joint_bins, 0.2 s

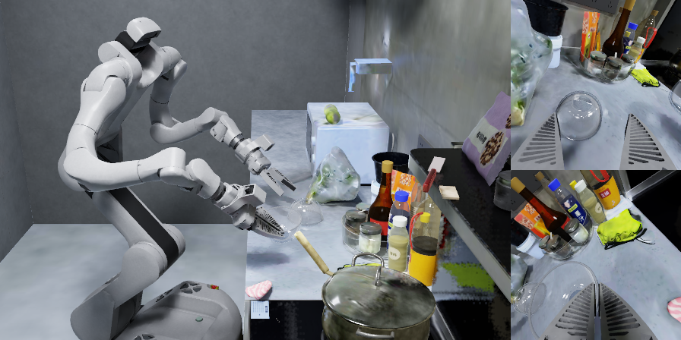R joints -47 -51 2 -103 92 -61 -12, 574 -227 115, 58 49 -66, 15 -85 -50, 6. L joints 76 12 4 -144 -40 57 26, 490 129 106, 81 -19 -56, -7 -97 23, 119. Camera 1023 -1664 864, -32 88 -34, 94 34 0

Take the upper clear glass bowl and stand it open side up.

127 126 124 122 117 130 126 0 123 131 139 128 138 133 140 255
